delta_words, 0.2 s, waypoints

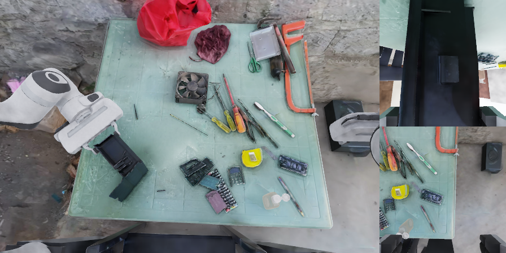R 402 544 191, 0 100 -1, 100 0 -1, 78. L -258 731 251, 68 21 -71, 72 0 69, 68. Camera 860, 0 92 38, 100 0 0

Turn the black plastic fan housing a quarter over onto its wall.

L right 0 open 10
